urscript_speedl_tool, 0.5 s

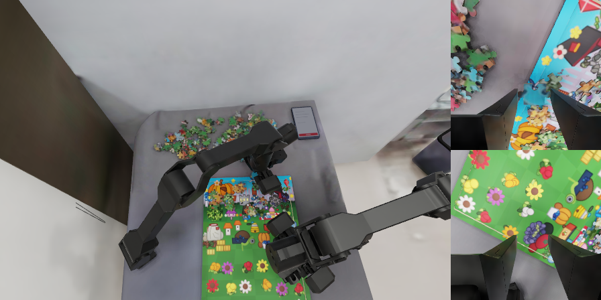R 158 732 64, -11 99 -4, -55 -3 84, 36. L 86 801 320, -4 100 -2, 40 0 -92, 34. Camera 847, -2 89 46, 100 2 0

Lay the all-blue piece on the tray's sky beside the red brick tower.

speedl(in_tool([0.000, 0.000, 0.000, 0.00, 0.00, 0.00]), a=5) # right
rq_move(149) # right
speedl(in_tool([0.036, 0.062, 0.005, 0.02, 0.00, -0.04]), a=5) # left
rq_move(171) # left
